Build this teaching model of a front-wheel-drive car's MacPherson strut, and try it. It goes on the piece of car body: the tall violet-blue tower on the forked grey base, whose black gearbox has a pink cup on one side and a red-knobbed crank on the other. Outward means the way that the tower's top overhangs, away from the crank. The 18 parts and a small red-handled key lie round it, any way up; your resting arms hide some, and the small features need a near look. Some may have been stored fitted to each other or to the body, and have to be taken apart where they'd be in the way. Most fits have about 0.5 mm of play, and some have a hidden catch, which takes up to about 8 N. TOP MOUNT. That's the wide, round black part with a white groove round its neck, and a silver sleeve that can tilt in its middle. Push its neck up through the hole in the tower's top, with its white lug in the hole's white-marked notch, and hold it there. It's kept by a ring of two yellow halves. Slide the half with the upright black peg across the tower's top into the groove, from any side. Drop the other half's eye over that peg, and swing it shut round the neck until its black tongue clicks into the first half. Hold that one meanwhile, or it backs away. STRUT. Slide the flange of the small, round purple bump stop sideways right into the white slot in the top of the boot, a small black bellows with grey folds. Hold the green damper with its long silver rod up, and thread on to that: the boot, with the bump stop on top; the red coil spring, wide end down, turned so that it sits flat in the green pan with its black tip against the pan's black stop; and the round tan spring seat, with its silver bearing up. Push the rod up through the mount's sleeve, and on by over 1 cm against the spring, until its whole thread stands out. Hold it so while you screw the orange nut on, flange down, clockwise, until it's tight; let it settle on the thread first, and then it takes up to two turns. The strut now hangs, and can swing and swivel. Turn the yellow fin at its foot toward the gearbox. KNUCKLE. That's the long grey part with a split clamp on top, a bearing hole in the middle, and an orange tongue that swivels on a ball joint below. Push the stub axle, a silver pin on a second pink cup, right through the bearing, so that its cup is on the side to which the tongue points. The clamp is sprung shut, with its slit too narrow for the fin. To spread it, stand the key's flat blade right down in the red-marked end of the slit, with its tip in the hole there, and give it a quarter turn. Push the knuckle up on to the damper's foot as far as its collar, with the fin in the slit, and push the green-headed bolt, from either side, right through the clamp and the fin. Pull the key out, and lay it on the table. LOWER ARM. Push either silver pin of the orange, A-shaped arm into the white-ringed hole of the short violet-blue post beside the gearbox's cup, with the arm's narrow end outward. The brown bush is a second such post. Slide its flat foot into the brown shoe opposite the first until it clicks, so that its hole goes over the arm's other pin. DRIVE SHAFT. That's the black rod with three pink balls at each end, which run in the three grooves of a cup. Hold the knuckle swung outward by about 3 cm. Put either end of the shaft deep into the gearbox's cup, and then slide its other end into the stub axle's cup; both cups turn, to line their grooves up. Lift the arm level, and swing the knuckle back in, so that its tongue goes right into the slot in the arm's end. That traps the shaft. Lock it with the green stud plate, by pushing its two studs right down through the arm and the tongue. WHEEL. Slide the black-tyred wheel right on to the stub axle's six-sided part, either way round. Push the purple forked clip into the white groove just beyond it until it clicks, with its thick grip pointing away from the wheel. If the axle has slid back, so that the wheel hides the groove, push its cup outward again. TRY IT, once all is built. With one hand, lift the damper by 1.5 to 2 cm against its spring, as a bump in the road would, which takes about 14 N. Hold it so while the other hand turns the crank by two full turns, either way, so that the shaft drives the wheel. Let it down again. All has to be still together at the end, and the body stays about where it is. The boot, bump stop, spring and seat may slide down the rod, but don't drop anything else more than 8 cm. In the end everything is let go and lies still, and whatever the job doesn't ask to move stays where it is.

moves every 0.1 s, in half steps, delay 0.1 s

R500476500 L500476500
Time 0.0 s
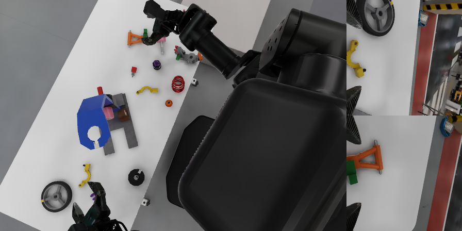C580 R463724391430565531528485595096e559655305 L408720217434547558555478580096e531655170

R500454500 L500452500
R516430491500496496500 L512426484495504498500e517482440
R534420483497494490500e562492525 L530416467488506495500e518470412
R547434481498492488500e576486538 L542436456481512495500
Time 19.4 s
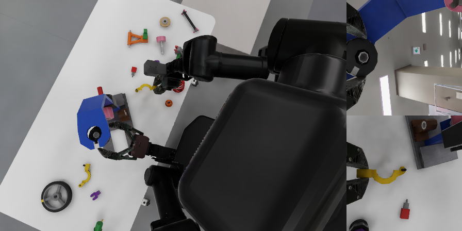C580 R478731322450587499498500600016e585650309 L437675264416451521476500403068e504656194

L500498504
L502498503
L502498503
L502498503
L502498503
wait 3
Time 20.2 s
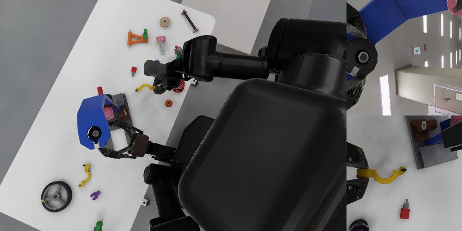C580 R478731322450587499498500600016e586650310 L437674265416450521476501403068e504655196

hold
R501482518
R502464533504500503490
R503436563507498505490
R511424569507496505490
R509414582510496506490
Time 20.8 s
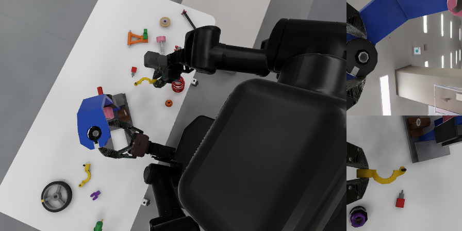C580 R478722330448585500497498600016e587647314 L437674265416450521475501403068e504655196

R507414574508496507490
R499410572509496509490
R496408566508496507490
R488404561508496507490
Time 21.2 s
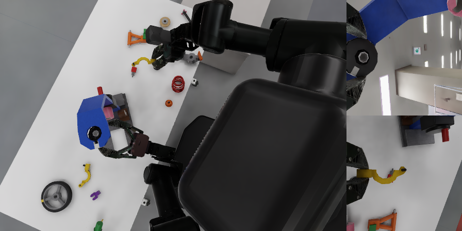C580 R479704344444583503494492600016e590642323 L437674265416450521475501403068e504655196

R480400559508494510490
R472396548508494510490
R469394543508494510490
R459390525506492510490
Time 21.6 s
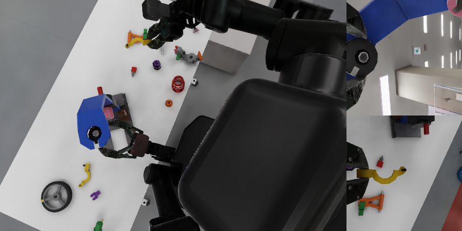C580 R475685353439579504490488599016e588637332 L437674265416450521475501403068e504655196

R457392517505494509490
R447392500503492510490
R442392491503492510490
R441398471500490509490
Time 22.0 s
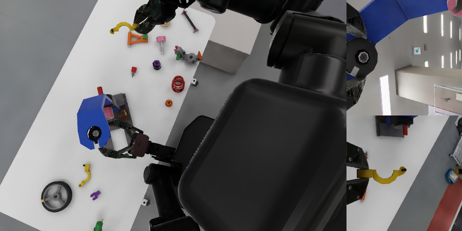C580 R466665355435576502486485598016e579633341 L437674265416450521475501403068e504655196

R445416467499490507490
R460440474500494504490
R461442467501498502490e456426561
R452428451498496501490e439412564
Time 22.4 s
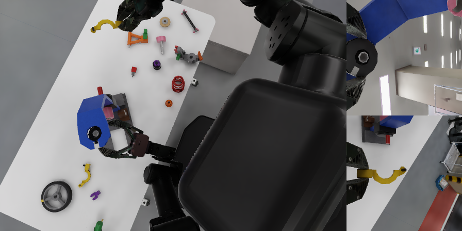C580 R457652348432574497480486597016e567627349 L437674265416450521475501403068e504655196

R449430437498494501490e428422551
R451434433498494501490e425436537
R457444435497496499490e425454521
R474468469
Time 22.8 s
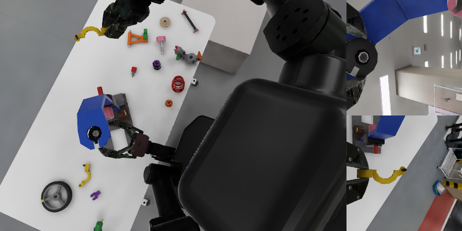C580 R449642335433574493477488597016e556616357 L437674265416450521475501403068e504655196

R477484463498496501490
R478488444496496497490e469466510
R475488427495496496490e464454513
R486494467
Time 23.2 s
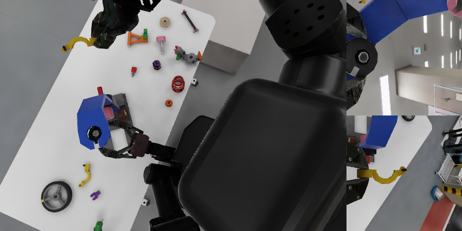C580 R444638325434575490475491596016e548611358 L437674265416450521475501403068e504655196

R491500459501496497490
R488504441497498495490e469476501
R487506423496496493490e458476498
R494504460
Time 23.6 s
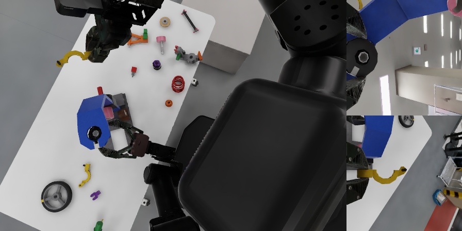C580 R442638316436576488474493596016e543606359 L437674265416450521475501403068e504655196

R495508455498498497490
R496518440497500495490
R498526423498496492490
R501516452500496496490e475496491
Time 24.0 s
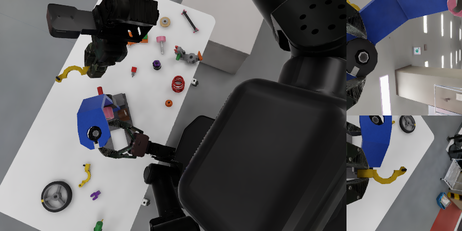C580 R441641304440579488474495596016e536605357 L437674265416450521475501403068e504655196

R503520457499498494490e480498493
R507530450501500493490
R512540431500498491490
R510524453499498494490
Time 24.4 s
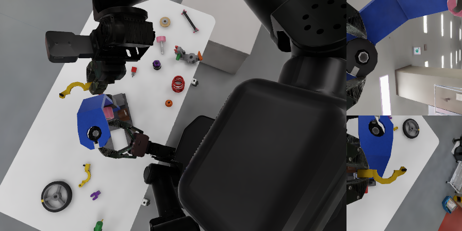C580 R442646295443582488474496597016e530606355 L437674265416450521475501403068e504655196

R511526455497498495490
R509530454499500494490
R512534448499496494490
R510526456499498494490
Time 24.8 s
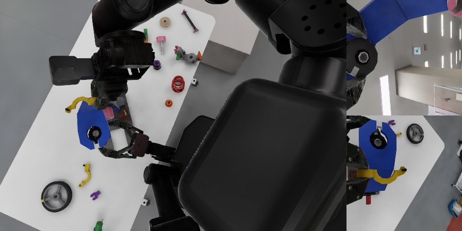C580 R444652286447584487474498596016e526609352 L437674265416450521475501403068e504655196

R507520471e486492496
R506516474e489486501
R503510485502498499490
R505510484
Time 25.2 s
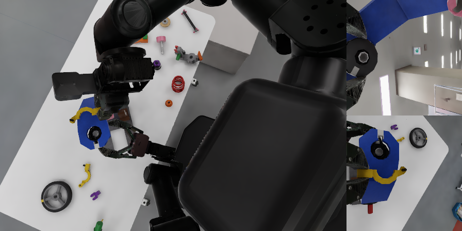C580 R445656280449585487474499597016e524609350 L437674265416450521475501403068e504655196

R504508482499500498490
R503508485
R505510481498498497490e490488499
R505510484e489484501
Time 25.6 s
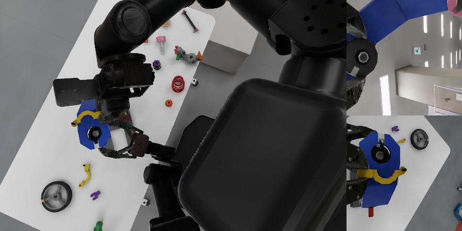C580 R445657278450586487474500597016e522610349 L437674265416450521475501403068e504655196

R501504493
R500502496
R500500496
R500500496
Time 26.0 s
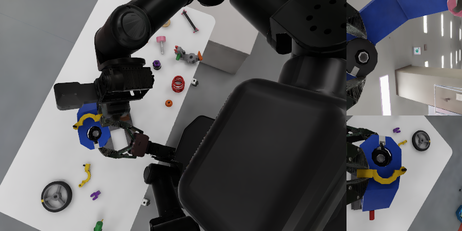C580 R446658276451586486474500596016e522608349 L437674265416450521475501403068e504655196

R500498496
R502498495
R501500497
R501500497
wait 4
L500494500
L503488501
